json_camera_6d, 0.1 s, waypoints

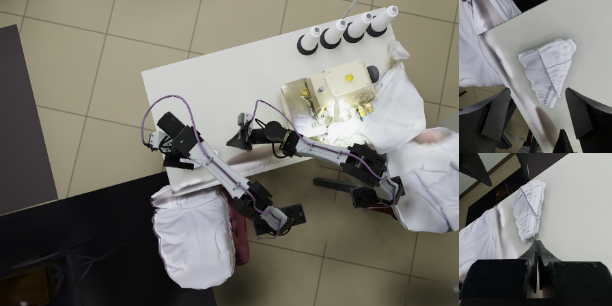R 0 -38 1002, -98 4 19, 5 -87 49, 0. L -155 5 962, -36 22 90, 7 -96 27, 84. Camera 1072, 0 -5 -100
{"right": {"position": [0.000, -0.038, 1.002], "rotation": [-0.183, -0.490, -0.852, 0.054, -0.871, 0.489], "gripper": 0.000}, "left": {"position": [-0.155, 0.005, 0.962], "rotation": [-0.929, -0.163, -0.332, 0.074, -0.961, 0.266], "gripper": 0.084}}

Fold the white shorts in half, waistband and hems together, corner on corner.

{"right": {"position": [0.000, -0.038, 1.002], "rotation": [-0.173, -0.493, -0.853, 0.053, -0.869, 0.492], "gripper": 0.000}, "left": {"position": [-0.153, -0.007, 0.920], "rotation": [-0.891, -0.137, -0.433, 0.067, -0.983, 0.173], "gripper": 0.084}}
